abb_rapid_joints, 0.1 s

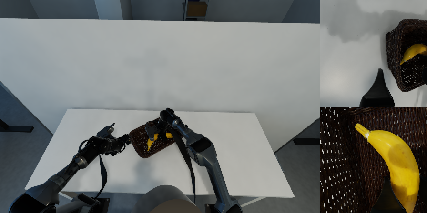R joints 33 136 -116 14 68 -89, 393 16 44, -2 23 -97, 89 46 9, 37. L joints -23 70 -45 -7 41 -53, 266 181 156, 41 -24 -88, 47 -77 43, 65. Camera -103 -15 902, 65 2 -76, 4 -100 1
T_ROB_R: MoveAbsJ [33.2,135.9,-116.4,13.8,68.0,-88.7], vmax, fine, tool0;
T_ROB_R: g_MoveTo 37.0;
T_ROB_L: MoveAbsJ [-23.3,70.2,-45.4,-7.5,41.2,-52.5], vmax, fine, tool0;
T_ROB_L: g_MoveTo 64.9;

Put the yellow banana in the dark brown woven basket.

T_ROB_R: MoveAbsJ [33.5,137.0,-116.1,14.0,67.3,-88.5], vmax, fine, tool0;
T_ROB_R: g_MoveTo 0.0;
T_ROB_L: g_MoveTo 66.3;
